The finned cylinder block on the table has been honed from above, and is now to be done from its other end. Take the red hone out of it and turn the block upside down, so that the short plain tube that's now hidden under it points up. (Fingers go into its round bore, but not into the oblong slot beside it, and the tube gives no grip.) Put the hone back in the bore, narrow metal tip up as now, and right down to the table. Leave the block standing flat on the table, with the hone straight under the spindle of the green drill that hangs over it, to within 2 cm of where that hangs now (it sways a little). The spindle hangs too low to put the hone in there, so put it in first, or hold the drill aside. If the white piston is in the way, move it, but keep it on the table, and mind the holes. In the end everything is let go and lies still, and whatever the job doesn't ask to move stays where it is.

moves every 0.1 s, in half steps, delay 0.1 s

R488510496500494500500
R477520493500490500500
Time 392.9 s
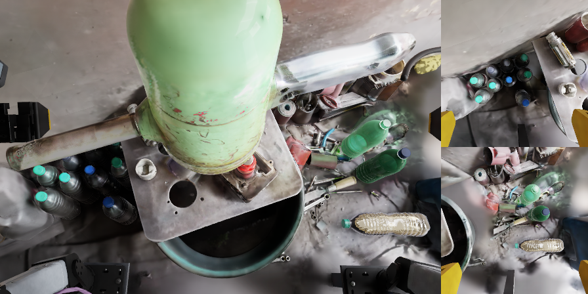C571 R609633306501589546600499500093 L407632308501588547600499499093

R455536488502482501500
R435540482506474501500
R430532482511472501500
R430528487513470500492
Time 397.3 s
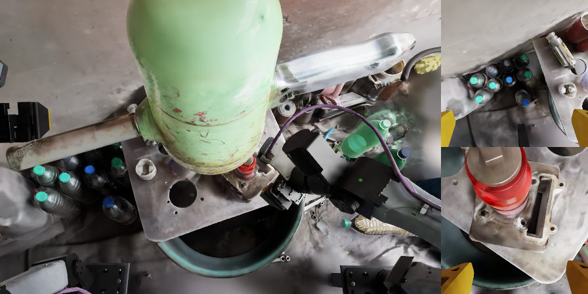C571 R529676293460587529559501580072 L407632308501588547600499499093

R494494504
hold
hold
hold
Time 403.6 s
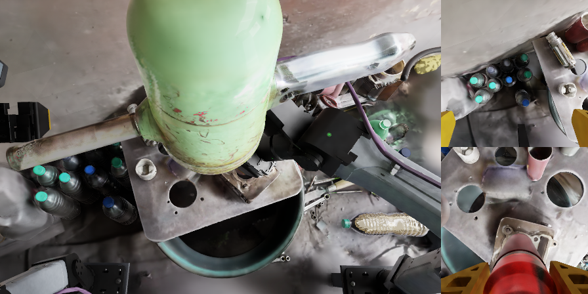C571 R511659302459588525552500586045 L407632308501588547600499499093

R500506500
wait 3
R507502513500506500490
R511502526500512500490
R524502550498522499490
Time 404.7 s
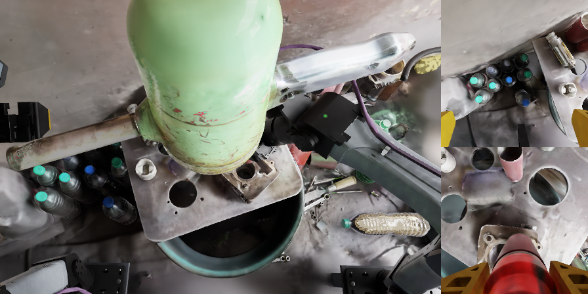C571 R515662312463589528563502578045 L407632308501588547600499499093

R541492573503532495490
R549508575501530494490
R551522576500526491490
R543522560500520491490
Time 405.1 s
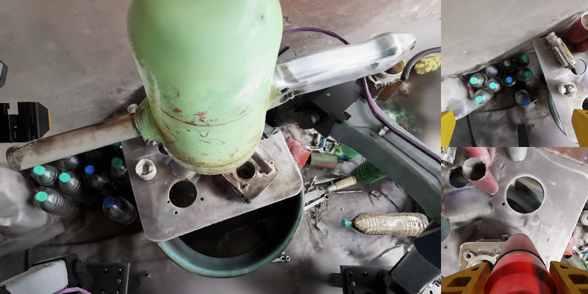C571 R518662324466588532573503569045 L407632308501588547600499499093

R535540550502514492490
R526552541504508493490
R518544531506504496490
R518564523505502496490
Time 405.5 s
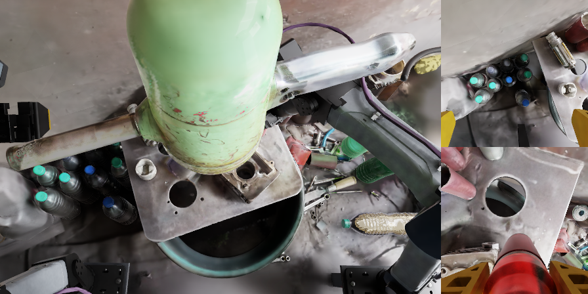C571 R522667331469589534577503563045 L407632308501588547600499499093

R518580514501500494490
R516574508501500494490
R512560506501498494490
R510536507505498496490
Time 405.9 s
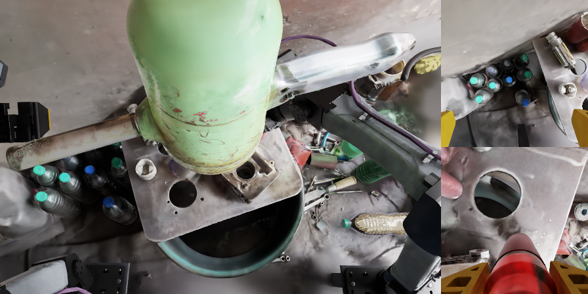C571 R524678333470590533578503562045 L407632308501588547600499499093

R507520508506498496490
R511516505505498496490
R513516500501498494490
R517516497499498493526
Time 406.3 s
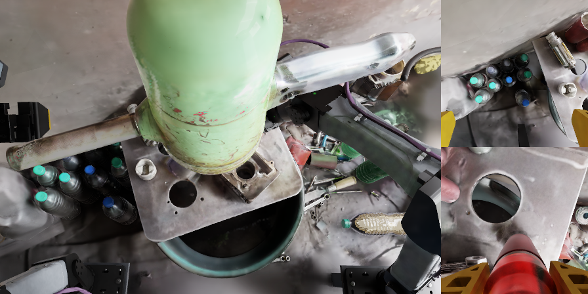C571 R523679334469588535578502562045 L407632308501588547600499499093

R518518496499498493526
R519518494497498492520
R528528481491500486500
R531532475488500485500
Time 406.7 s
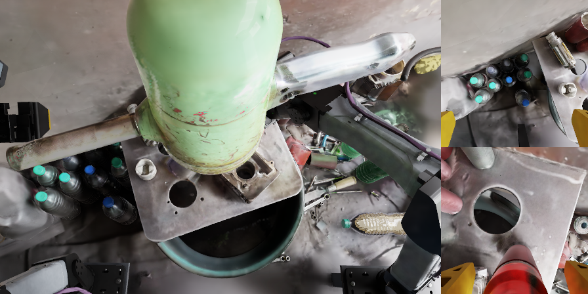C571 R521678337466585540578502563069 L407632308501588547600499499093

R529532474488500485500
R533528467487500486500
R532520465489500487500
R538500448489500487500
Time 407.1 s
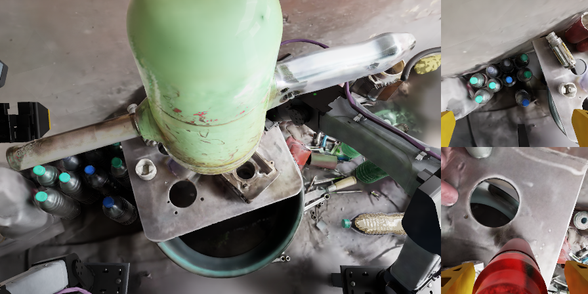C571 R523681335469588536577501563069 L407632308501588547600499499093

R542478432490500488500
R535472441493502492500
R525482430487500486500
R519502420479502480500
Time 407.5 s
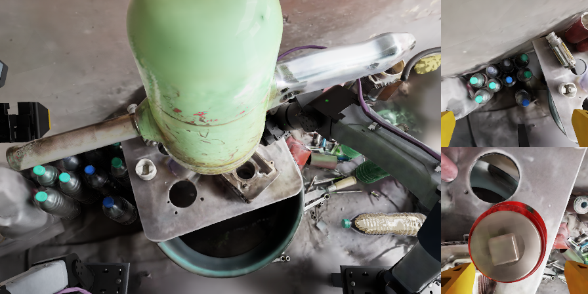C571 R528678328471590533577501564069 L407632308501588547600499499093

R514516415474500476500
R499522414474502476500
R491522426475504478500
R485520438479506480500
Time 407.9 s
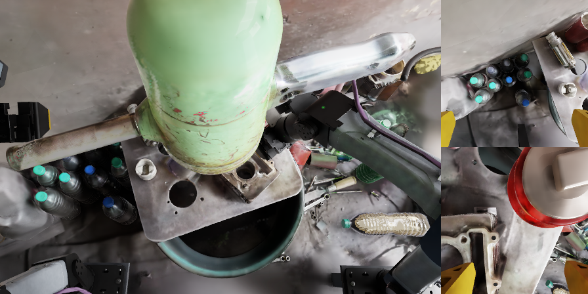C571 R529680317478595523576501565069 L407632308501588547600499499093

R483520451481506481500
R489526465484506483500
R492534471485506481500
R495536475485506481500
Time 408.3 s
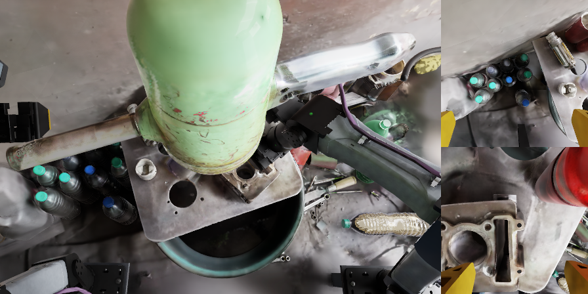C571 R525680311482597518575502566069 L407632308501588547600499499093

R490532479486506484500
R489528478488504485500
R489528478489504486500
R489528478489504486500
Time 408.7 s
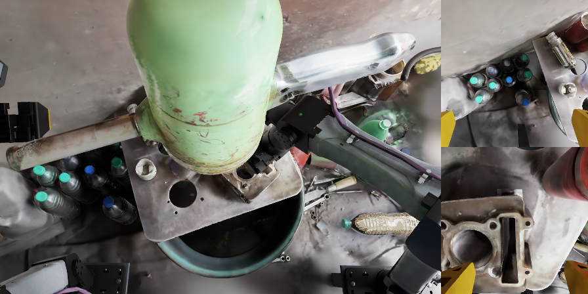C571 R524682309485598515576502565069 L407632308501588547600499499093

R490528479489504486500
R495526484489504486500
R498522486491506486500
R500520487493504487500
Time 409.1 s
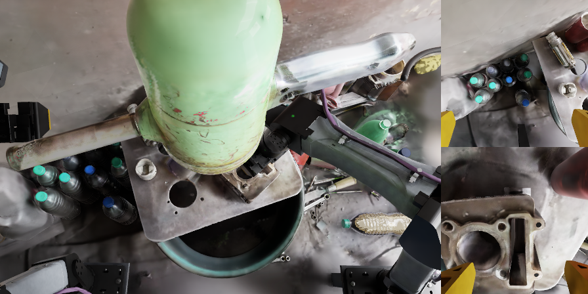C571 R522683308486598513576502565069 L407632308501588547600499499093

R502520487493504487500
R502520487495504488500
R501520489495504488500
R501518489494504490500
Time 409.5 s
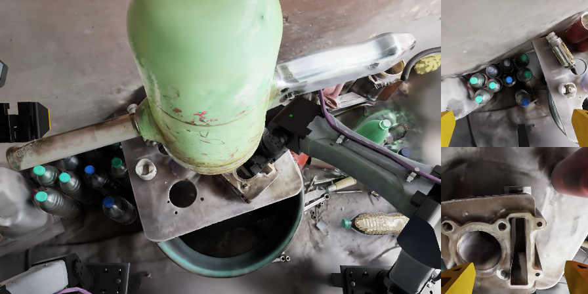C571 R522683308487598512576502565069 L407632308501588547600499499093

R503512495496502494500
R504504497
hold
hold
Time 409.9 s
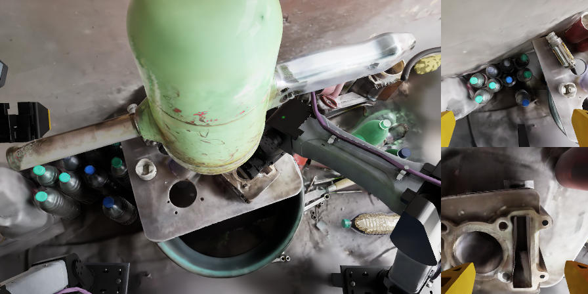C571 R522686307492599510577500564069 L407632308501588547600499499093

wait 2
R499502502
R499508502
R498518504
R496530507
R496542507 L510504498504504502500
R496556507 L520506497508506502500
R496560507 L539512493517514506500
R495558511 L559508490529520508500
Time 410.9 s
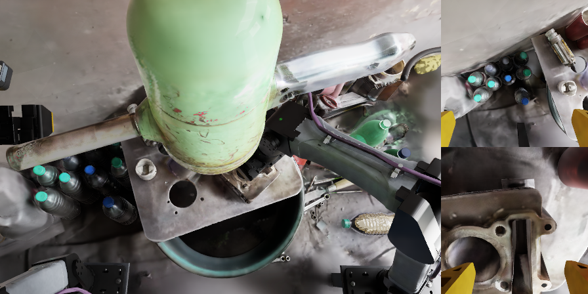C571 R522688307493599509577500564069 L408634308502589546600498499093

R493548510 L571506489537526510500
R493542510 L570502495542524510500
R494534508 L569500502545524509495
R495532504 L567500505546522510495
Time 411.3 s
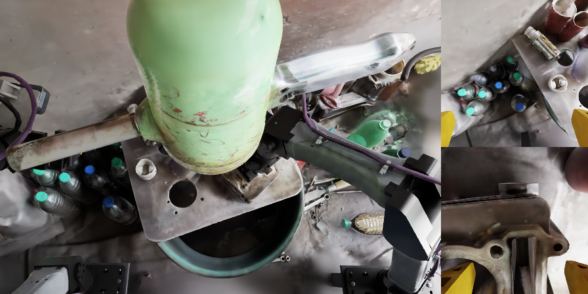C571 R521694307492599510577500564069 L421640303508583555598504480092

R500530500 L563496503547522509500
R501530498 L562490502550520508500
R501530498498498499460 L560486502548520507500
R501530498498498499460 L560486502549518505500
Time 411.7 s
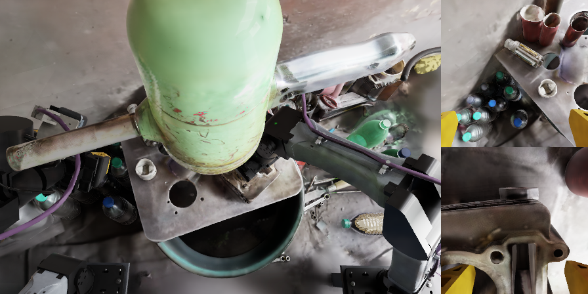C571 R521694308492599510577500564060 L434645299515573566592514463089

R500526500498498499464 L556484500549518505500
R498524499497498501477 L555484497548516502500
R498524499497498501477 L555478494548516502495
R499524497497498501477 L553476493548518502495
